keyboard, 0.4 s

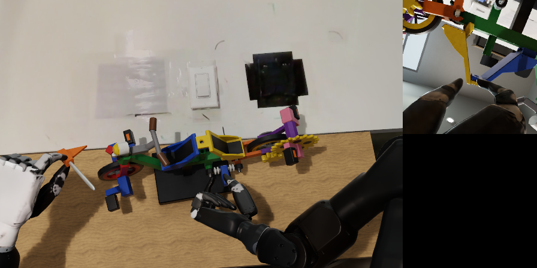R 34 922 259, -11 26 96, -92 35 -20, 17, tips 14 90 168, 13 126 188, 6 91 124, -8 97 116, -31 110 118. L -227 804 254, 63 38 68, -1 -87 49, 13, tips -11 101 161, -12 141 168, -3 110 116, 11 112 111, 35 114 109. Camera 1118, 0 94 35, 100 0 0

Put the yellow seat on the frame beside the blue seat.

R> d9 r16 w7 k9 e5 j13 z6 L> d28 r13 w14 i5 e2 j15 x13
